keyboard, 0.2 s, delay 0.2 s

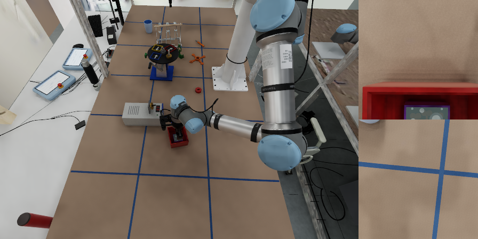R -74 851 1883, 4 100 -2, -7 3 100, 87. L 3 982 547, 0 100 0, -20 0 98, 66. Camera 1048, 1 83 55, 100 -1 0

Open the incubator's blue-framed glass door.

R> x1 L> r11
